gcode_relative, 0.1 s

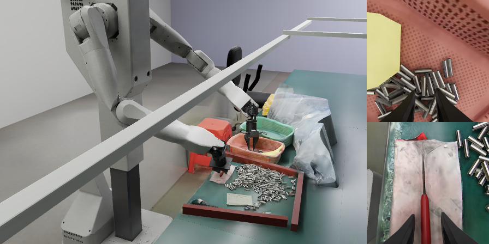R 551 48 22, -2 55 -84, 100 4 0, 31. L 619 329 47, 12 -25 -96, -91 -42 0, 24. Base. Camera 1042 -1500 873, -39 85 -34, 91 42 0

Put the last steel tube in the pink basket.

T1 G91 G1 X-0.5 Y0.5 Z15.6 A-0.2 B0.0 C0.5 S31.4
T2 G91 G1 X-3.0 Y-1.8 Z10.1 A0.2 B0.3 C0.0 S24.9
